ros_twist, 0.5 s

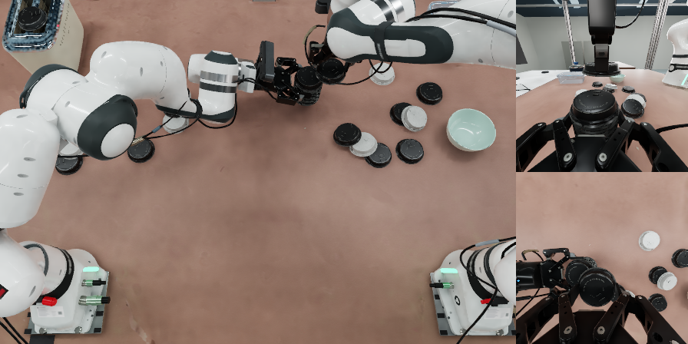R 535 -175 183, 1 1 -100, 2 -100 -1, 76. L 546 -127 99, 1 -97 -23, -100 0 -1, 84. Camera -97 15 1034, 36 1 -93, 0 -100 -1

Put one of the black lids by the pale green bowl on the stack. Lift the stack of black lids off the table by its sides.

right_twist: {linear: {x: 0.015, y: 0.047, z: -0.020}, angular: {x: 0.00, y: 0.00, z: 0.00}}
right_gripper: {position: 0.036}
left_twist: {linear: {x: 0.000, y: 0.000, z: -0.001}, angular: {x: 0.00, y: 0.00, z: 0.00}}
left_gripper: {position: 0.073}
